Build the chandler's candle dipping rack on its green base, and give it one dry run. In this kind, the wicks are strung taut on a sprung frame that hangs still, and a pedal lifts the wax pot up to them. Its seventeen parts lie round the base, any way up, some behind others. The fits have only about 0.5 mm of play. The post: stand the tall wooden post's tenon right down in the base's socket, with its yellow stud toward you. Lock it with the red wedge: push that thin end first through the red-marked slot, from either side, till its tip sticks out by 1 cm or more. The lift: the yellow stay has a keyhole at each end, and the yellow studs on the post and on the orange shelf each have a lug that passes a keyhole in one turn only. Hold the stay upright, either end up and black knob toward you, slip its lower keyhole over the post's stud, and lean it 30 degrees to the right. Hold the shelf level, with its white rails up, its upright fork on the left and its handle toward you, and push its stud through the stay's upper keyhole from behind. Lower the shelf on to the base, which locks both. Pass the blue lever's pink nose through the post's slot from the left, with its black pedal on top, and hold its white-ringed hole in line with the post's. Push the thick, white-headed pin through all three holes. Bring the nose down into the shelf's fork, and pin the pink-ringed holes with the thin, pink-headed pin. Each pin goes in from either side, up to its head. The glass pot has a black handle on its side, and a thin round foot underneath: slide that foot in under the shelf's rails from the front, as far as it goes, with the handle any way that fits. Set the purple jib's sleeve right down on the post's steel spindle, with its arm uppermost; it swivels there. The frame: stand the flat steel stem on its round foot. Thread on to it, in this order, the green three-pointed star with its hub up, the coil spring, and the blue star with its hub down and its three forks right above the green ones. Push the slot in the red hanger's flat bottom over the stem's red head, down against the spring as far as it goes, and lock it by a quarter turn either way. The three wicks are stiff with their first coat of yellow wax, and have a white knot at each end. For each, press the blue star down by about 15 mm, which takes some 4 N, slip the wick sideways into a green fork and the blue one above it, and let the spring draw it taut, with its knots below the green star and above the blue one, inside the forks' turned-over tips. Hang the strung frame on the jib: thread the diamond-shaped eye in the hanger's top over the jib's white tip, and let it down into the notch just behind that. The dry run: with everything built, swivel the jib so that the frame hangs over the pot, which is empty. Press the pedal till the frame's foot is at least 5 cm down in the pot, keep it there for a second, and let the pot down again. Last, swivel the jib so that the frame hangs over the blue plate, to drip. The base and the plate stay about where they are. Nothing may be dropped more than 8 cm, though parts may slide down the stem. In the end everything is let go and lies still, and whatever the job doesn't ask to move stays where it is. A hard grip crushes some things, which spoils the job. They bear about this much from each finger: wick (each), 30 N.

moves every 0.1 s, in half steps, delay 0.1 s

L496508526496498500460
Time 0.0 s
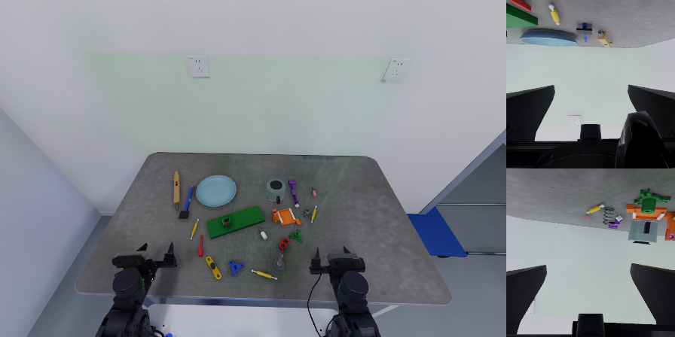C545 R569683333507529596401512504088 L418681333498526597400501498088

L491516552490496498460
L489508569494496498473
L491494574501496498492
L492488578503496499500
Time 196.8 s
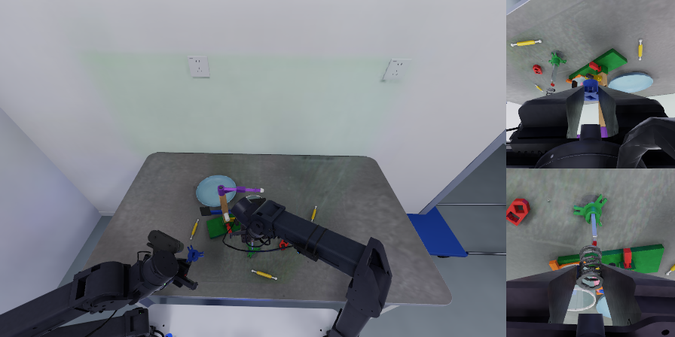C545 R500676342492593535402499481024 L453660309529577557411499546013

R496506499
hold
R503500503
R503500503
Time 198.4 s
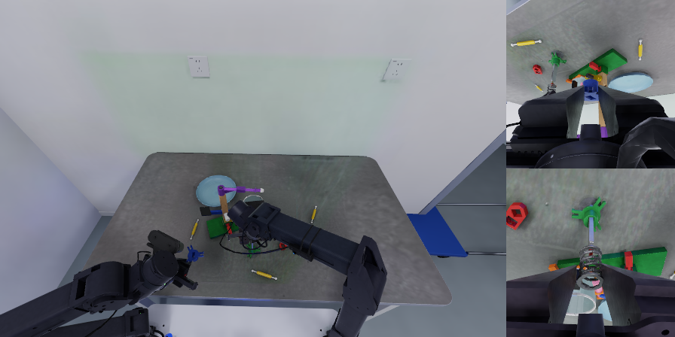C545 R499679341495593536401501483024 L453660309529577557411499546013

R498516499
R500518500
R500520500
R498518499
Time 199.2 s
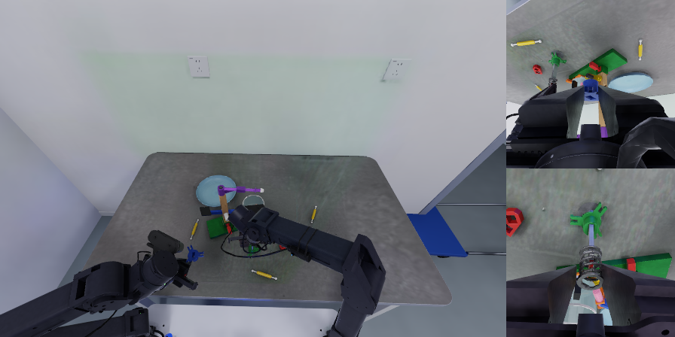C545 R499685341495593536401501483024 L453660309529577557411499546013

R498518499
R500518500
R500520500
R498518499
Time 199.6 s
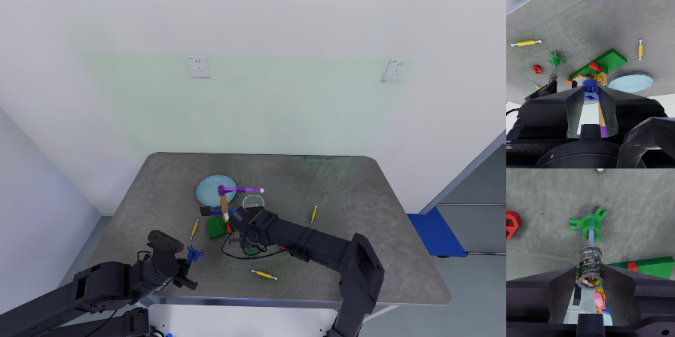C545 R499687341495593536401501484024 L453660309529577557411499546013

R498518499
R498518499
R498520499
R498518499
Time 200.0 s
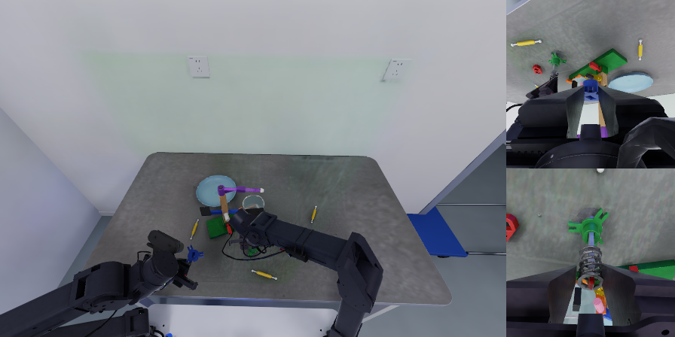C545 R499690342495593536401501484024 L453660309529577557411499546013

R498512499
R499508497
R499506497
R499504497
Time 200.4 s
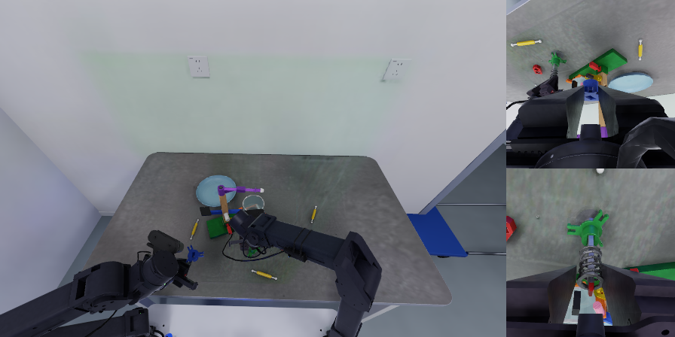C545 R499692342495593536401501484024 L453660309529577557411499546013

R499504497
R499504497
hold
hold
hold
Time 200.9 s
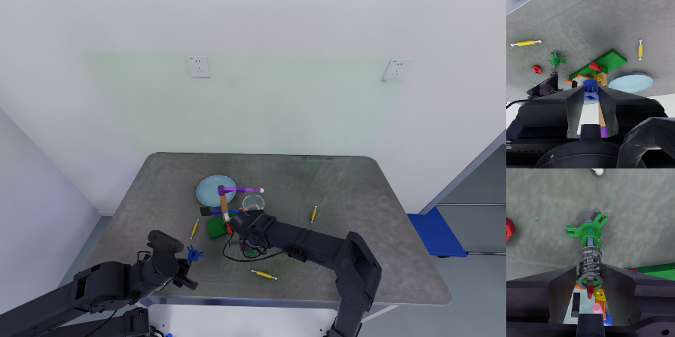C545 R499692341494593535401500484024 L453660309529577557411499546013

hold
R500520500
R500540500
R500532500500500500514
R499510502500500500512
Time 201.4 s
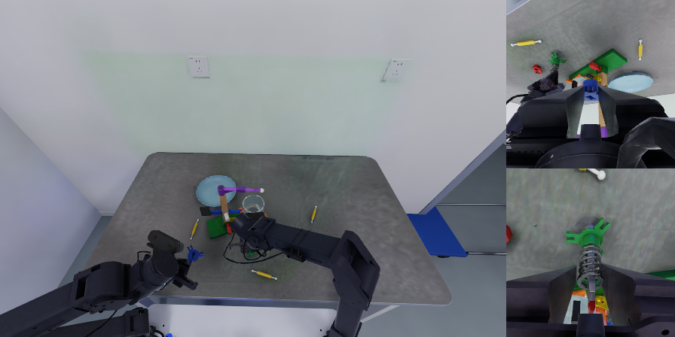C545 R499696341495594535401501484024 L453660309529577557411499546013

R497498503502500501510
R499498502
R499494497
R501494492
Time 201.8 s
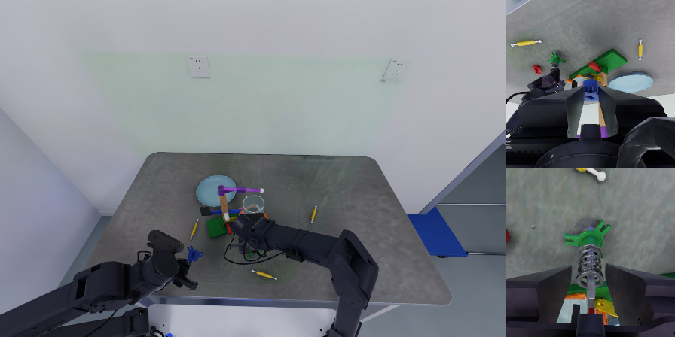C545 R499697341494593535401500484034 L453660309529577557411499546013

R507482471 L523508513
R515474450499500497500 L546514526
R534482451496492494500 L564518533
R553498462493486489500 L566518534501500496490
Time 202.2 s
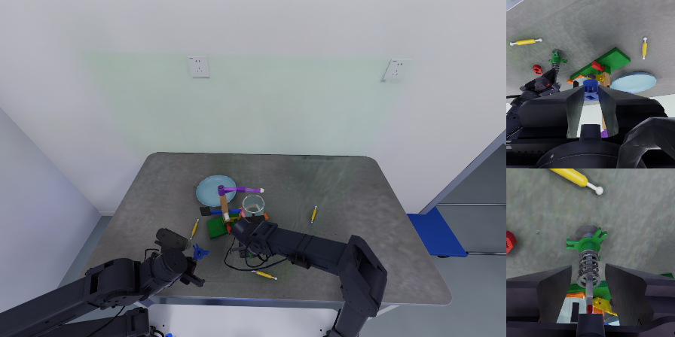C545 R499694337494593535402500482034 L457662311528578556411498546013

R567512476489478483500 L566516534
R569516481488472481500 L566516536
R569520492486468482539 L566514536501498498490
R567520498483464483539 L566512534
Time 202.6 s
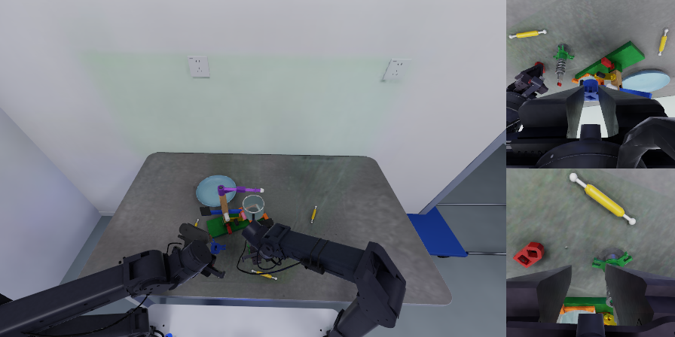C545 R512696332498596529405507469040 L470667318527578556411498545013

R564520507482462485527 L566514536
R558520511482460485508 L565514537503498497490
R552520522481458488500 L565514537
R546520526480458490500 L563514537
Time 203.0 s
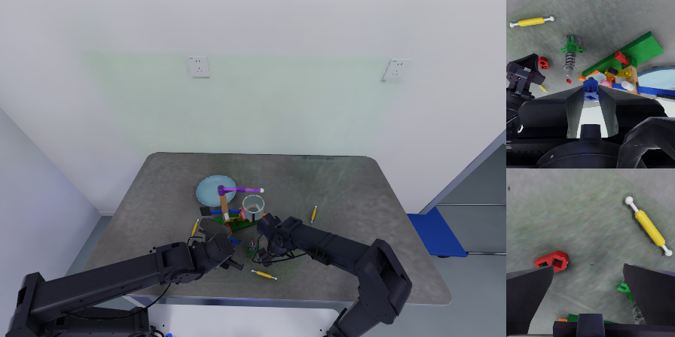C545 R522699333502598520413511452073 L481670324527578556411498545013

R525508518489472496500 L539506526
R516506519488474498500 L535506522
R512506526487474499500 L536506522
R517510530487476499500 L538512523503498499490
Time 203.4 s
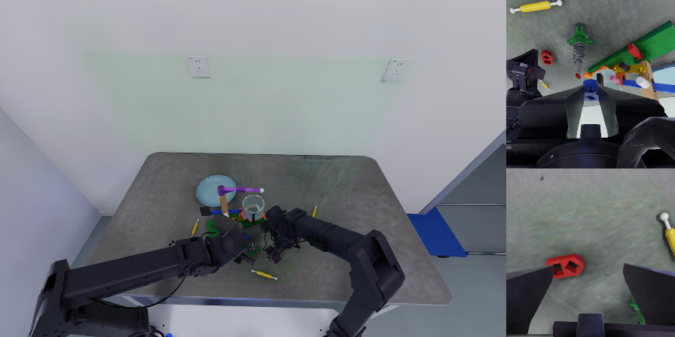C545 R529702338503599512425510435073 L489671328527577557410499544013

R510506514491482501500 L524506516
R502504511491486501500 L517506513
R499502513493486502500 L514508509
R501502515493488502500 L514512509
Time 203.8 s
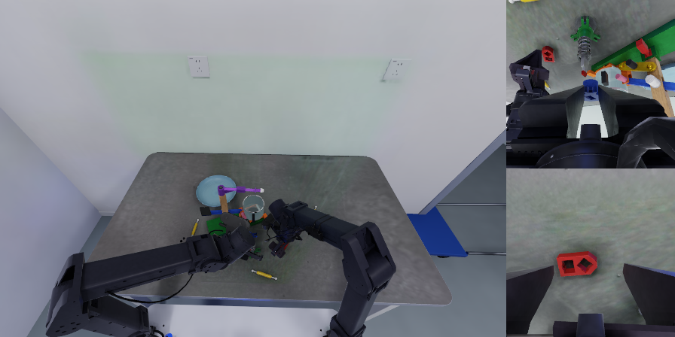C545 R531703343503600507433507426073 L495673332527577558410499544013

R499502513493490502500 L512510509
R498502510492492503500 L510508508
R499502508492492503500 L510508508
R499502508493492502500 L510508508
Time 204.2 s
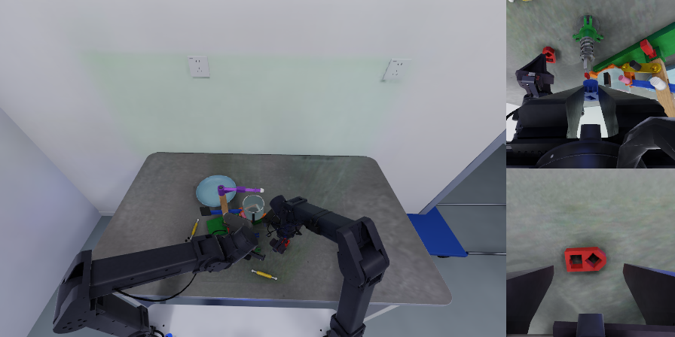C545 R532704346502600504437505423073 L496675333527577558410499544013

R497502507495492502500 L510506508
R497500501495496502500 L506504507
L502502505
R498498495 L500502504
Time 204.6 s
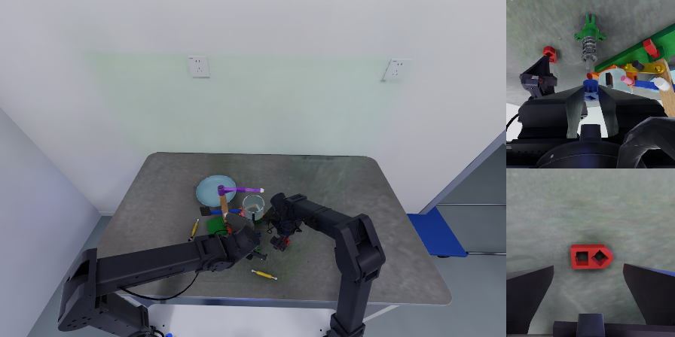C545 R532704349502600503440503420073 L498676333527577558410499544013

R496500494 L500502504
R496500494
R497500497
hold
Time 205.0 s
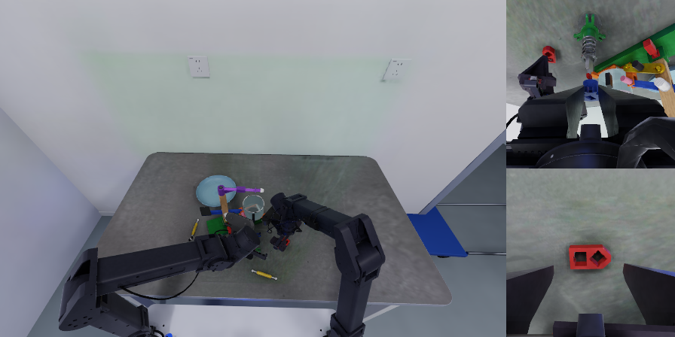C545 R532704348501600501440502420073 L498676334527577558410499543013

hold
hold
L501504498500502500490
L501508496500506500490
L501512496500506500490
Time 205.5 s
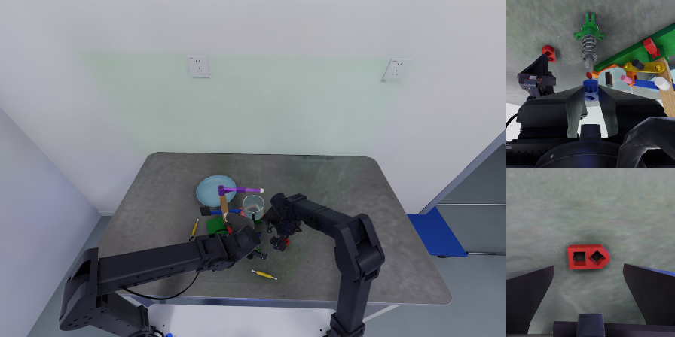C545 R532704348501600501440501420073 L498676334527577558410499543013

L500512496
L501510496
L501510496
L501508496
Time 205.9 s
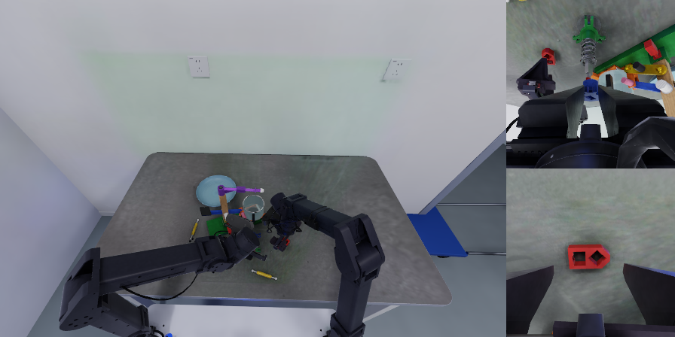C545 R532704348501600501440501420073 L498678334528576558411498545013

L501506496
L501504496
L500504496
L500504496
L500504496
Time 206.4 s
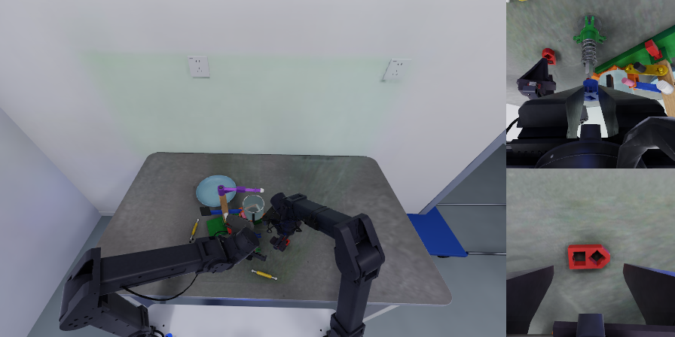C545 R532704348501600501440501420073 L498679334528576558411499545013

L501502498
hold
L501506498
L501512498
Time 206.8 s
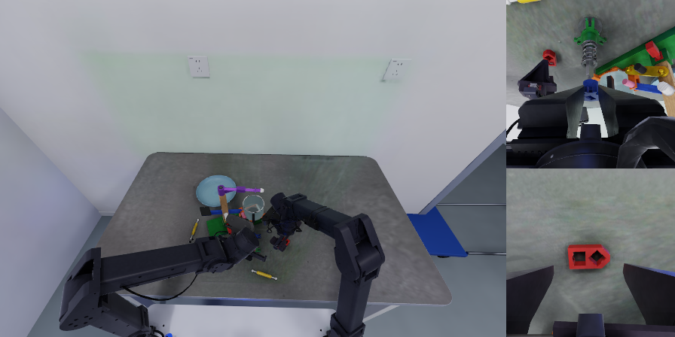C545 R532704348501600501440501420073 L498679334529576558411499546013

L500516500
L500514500
L500514500
L499514502
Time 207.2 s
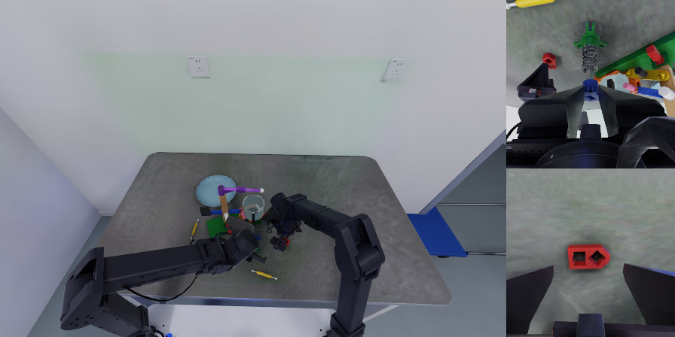C545 R532704348501600501440501420073 L498681333529576558411499546013

L499518502
L502512501
L502512501
L499514502
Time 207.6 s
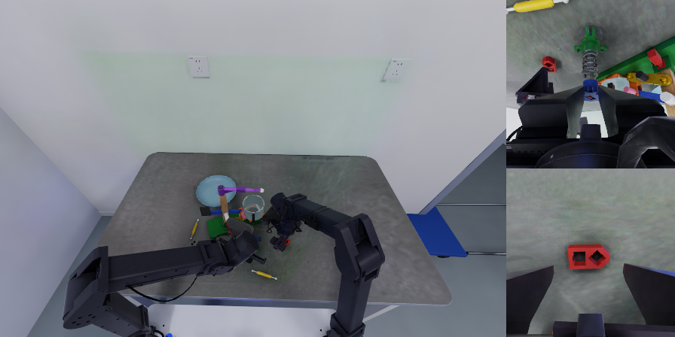C545 R532704348501600501440501420073 L498684333529577557411499546013

L499518502
L499512502
L499506502
hold
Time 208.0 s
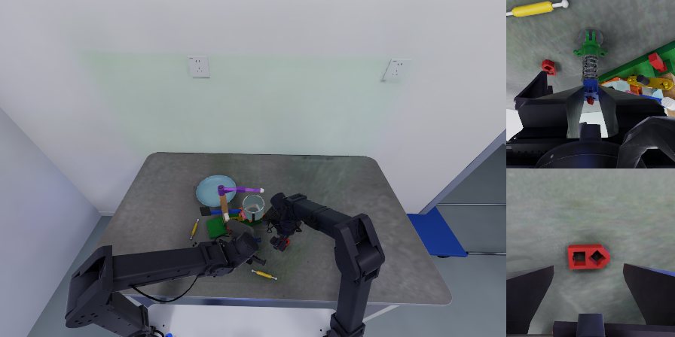C545 R532704348501600501440501420073 L498686333529577557411499546013

hold
hold
R500524500 L500502500500500500514
R500550500 L500500500500500500512
R500552500 L500500500500500500510
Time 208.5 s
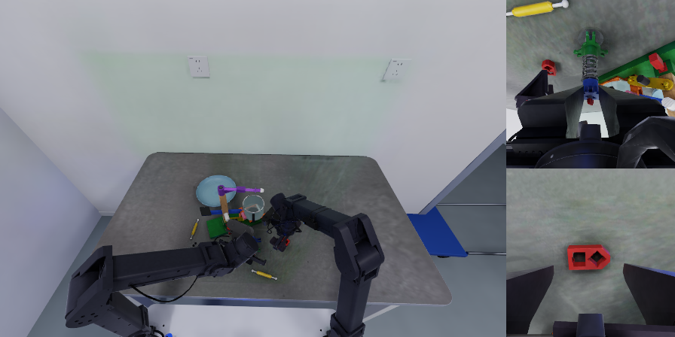C545 R532705348501600501440501420073 L498686333529576557411499546014

R501536503
R500514504 L500496496
R499508502 L496494494
R500504500500498500460 L489470479502498501500
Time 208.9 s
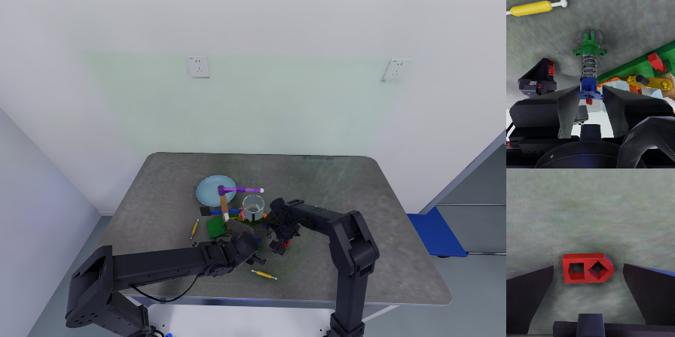C545 R532712348501600501440501420073 L498686334529576558411499546024

R501504498500498500460 L483448466503494499500
R501502498500498500460 L491450479513484494500
R501502498500500500460 L501464503519472488500
R501502498500500500460 L508474514524468488500
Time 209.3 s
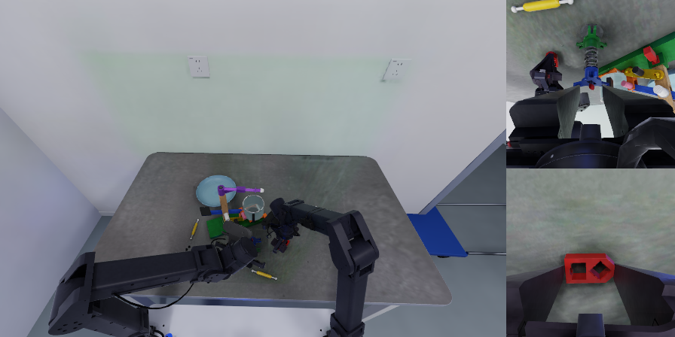C545 R532712348501600501440501420051 L497679329528573562409499542024

R501502498500500500460 L511472517525466486500
L512466519527466485507
L510466519528466483507
R501476498 L511466517528466483505
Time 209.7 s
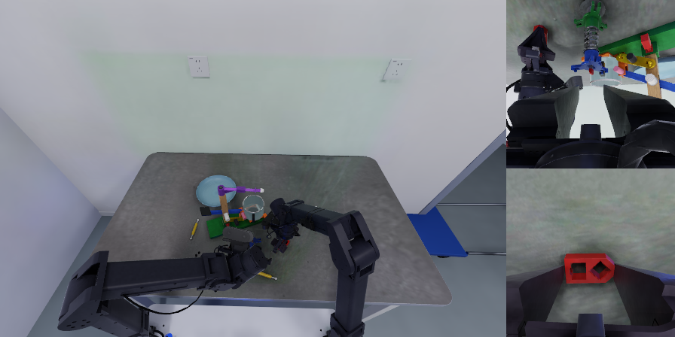C545 R532712348501600501440501420051 L499675332520561577403501525028

R501452498 L511468517527466485500
R500456500 L504476512519478490500
R499456502 L501480509516480491500
R501460498 L503480510516480491500
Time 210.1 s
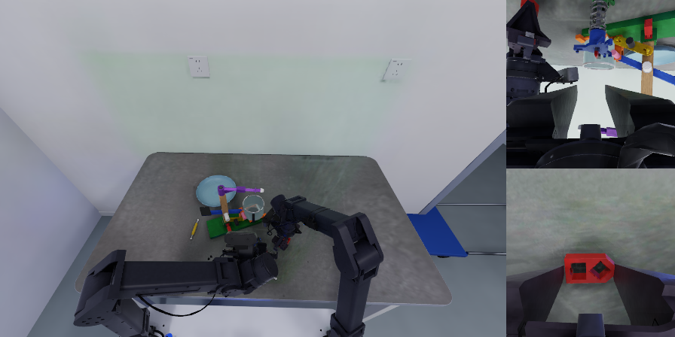C545 R532707348501600501440501420051 L502671335511548587401506509031

R500454500 L503482508516480491500
R497466501 L498486506511486493500
R498480499 L500482506513482494500
R499490502 L503480508515480493500
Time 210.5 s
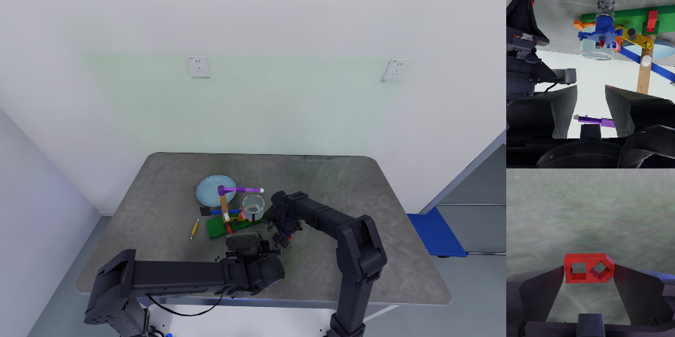C545 R532702348501600501441501420051 L503668336504541591401511500031

R499492504 L502482505517480494500
R499492504 L499490504512486496500
R499492504 L499488504512486496500
R499492504 L500486504512484496500
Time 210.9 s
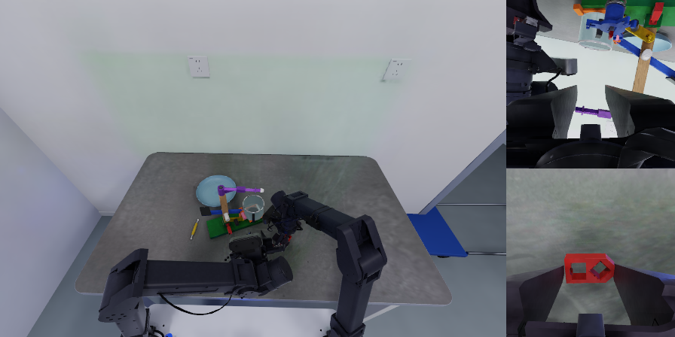C545 R532701347501600500441501420051 L505666338497533594402516491031

R499494502 L500484504515482495500
R499496502 L499486504514484497500
L497490503509490499500
L496494500506496502500
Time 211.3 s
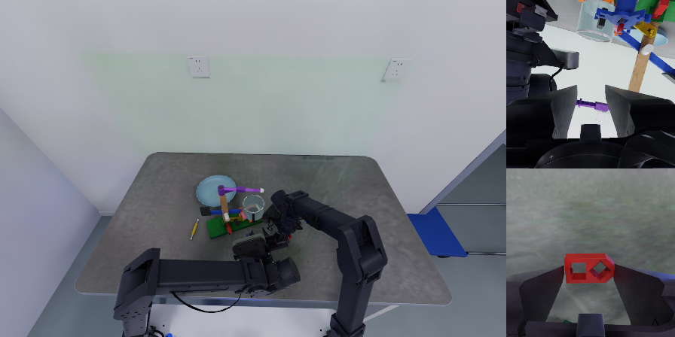C545 R532700348501600501440501420051 L506664339490527596403520484031

L494496498
L496498499
L496496499
L496496499
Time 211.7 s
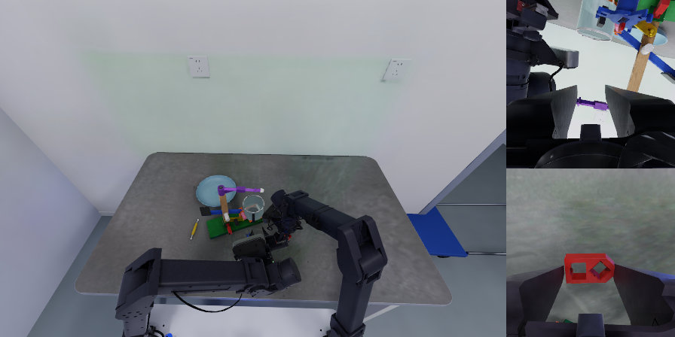C545 R532700348501600501440501420051 L506664339489526596404522483031

L496498499
hold
hold
hold
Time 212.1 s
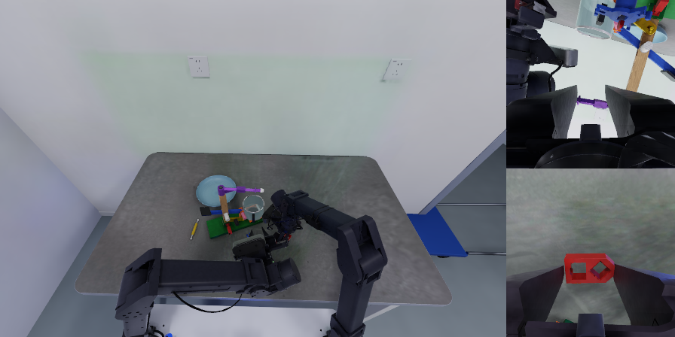C545 R532700348501600501440501420051 L506664339489525596404521483031

hold
R505490510497508514490
R510480523493516525490
R509474527490522533490
R500474522489522534490
R489476513486520537490
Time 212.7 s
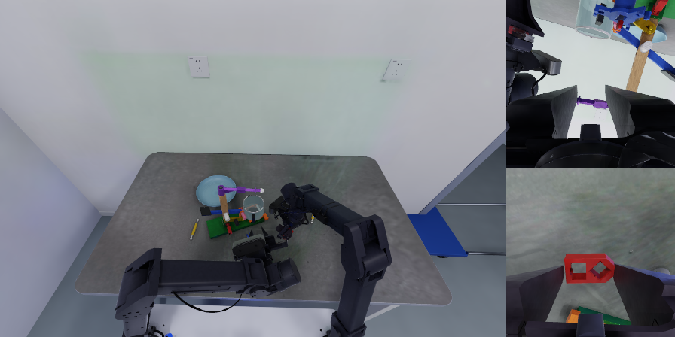C545 R533696352486599498432489427051 L506664339488525596404520483031

R483474511486520537490
R479474509484520537490
R476472508484518537490
R473470505484518537490
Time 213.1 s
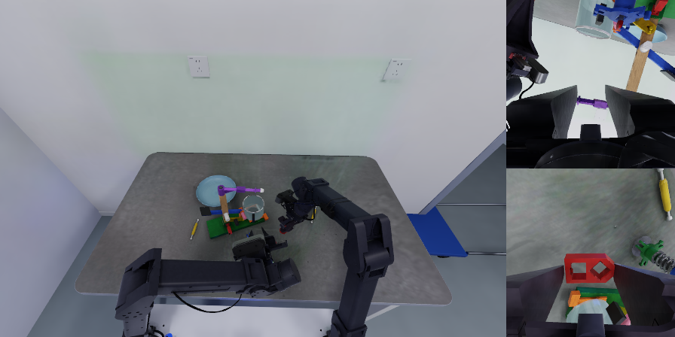C545 R531691355463593493428467439051 L506664339488525596404520483031

R471466504484518537490
R467464502481518538490
R466464500481516540490
R463462497479514539490
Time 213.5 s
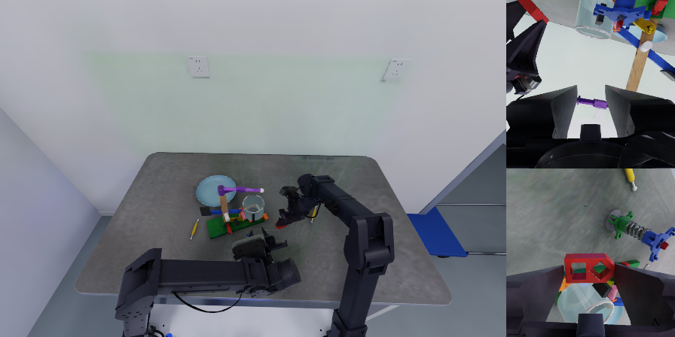C545 R526685356445583491431448450051 L506664339488525596404520483031

R461460496479514537490
R458460493479514537490
R456458492479512539490
R456458487479510539490
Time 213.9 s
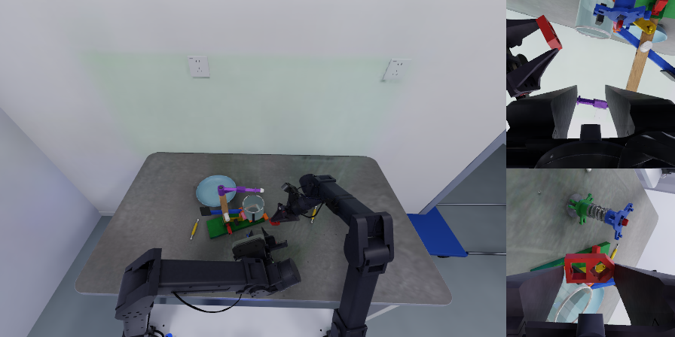C545 R518677356424564487443425466051 L506664339488525596404520483031

R454456485481508540490
R450458479479508539490
R446456478481506540490
R456466481484504530490
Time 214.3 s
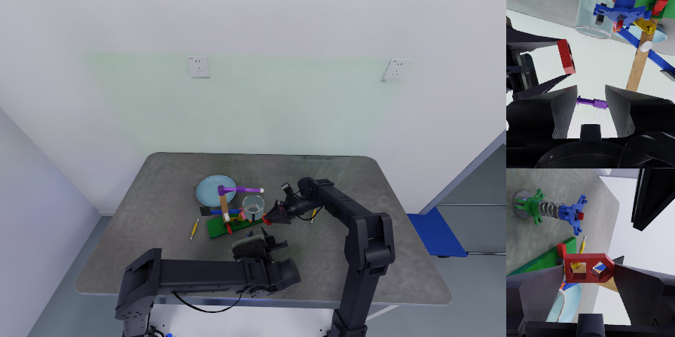C545 R512671353412546485458412479051 L506664339488525596404520483031

R469478486490502522490
R480486490494500515490
R483490494498500512490
R486490492498500510490
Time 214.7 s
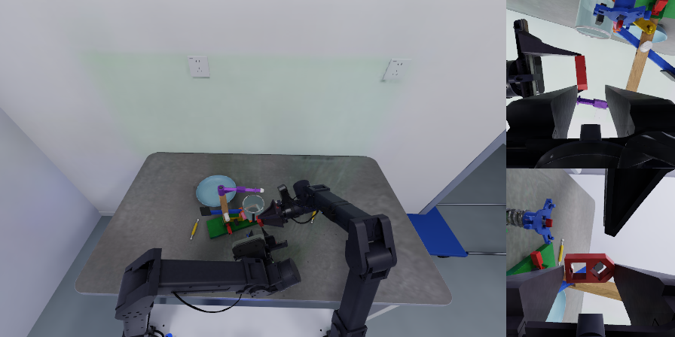C545 R505666350406530484471405488051 L506664339488525596404520483031

R486490492498500510490
R486490492496500509490
R486492492497500507490
R491496496
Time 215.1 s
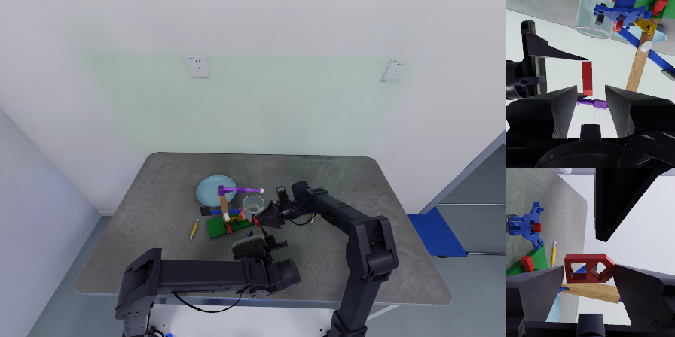C545 R503665349405526483475404491051 L506664339488525596404520483031

R496498499
hold
hold
hold
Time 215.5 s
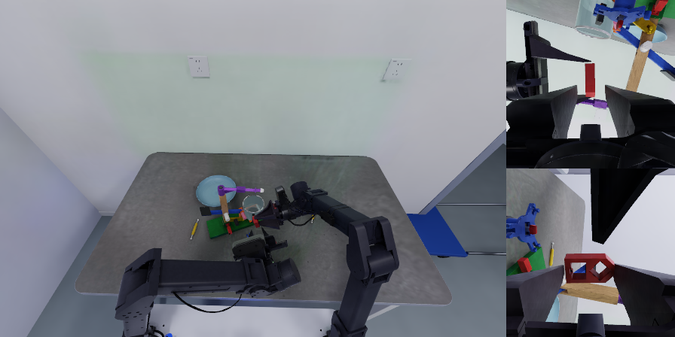C545 R502664349404524483477403492051 L506664339488525596404520483031

L498504516499500497500
L497506531497500497500
L499508536495500496500
L502506524495502496500
L504508517
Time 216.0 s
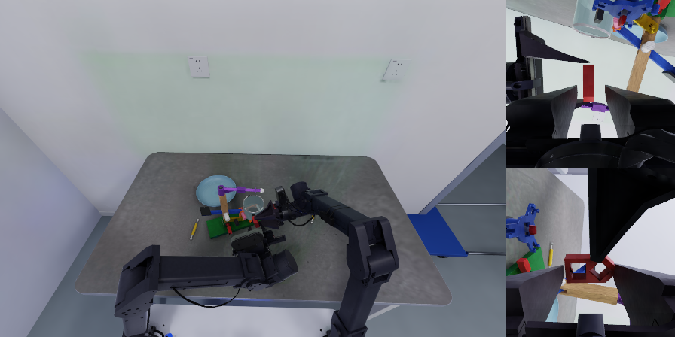C545 R502664348404524483477403492051 L504664343487525596404521482031

L506508517
L503508520
L504508519
L503508514
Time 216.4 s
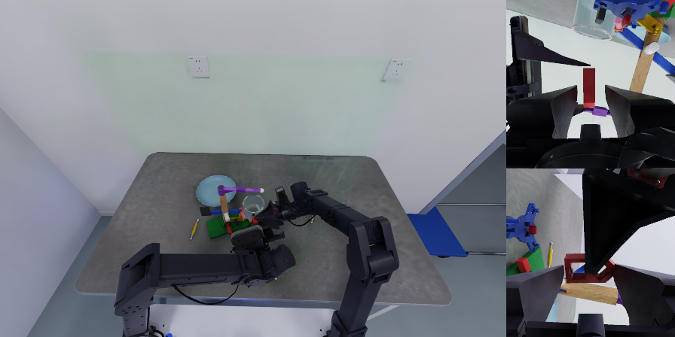C545 R502664348404524483477403491051 L504665346488526596404521482031

L506508513
L505508515
L504508512
L504508506498502499469
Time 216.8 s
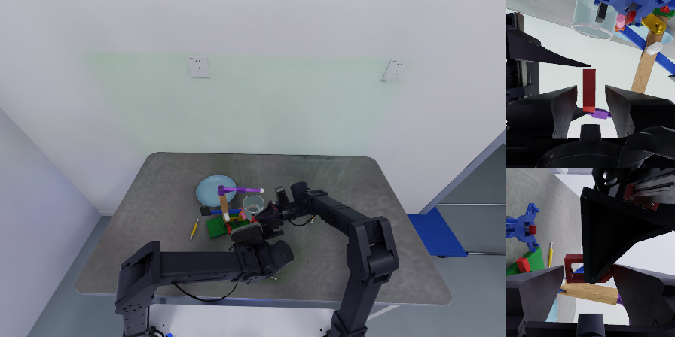C545 R502664348404524483477403491051 L504665349488526596404522482031

L506508502498502499469
L506508502498502499481
L503508503498502499487
L503508503498502499487
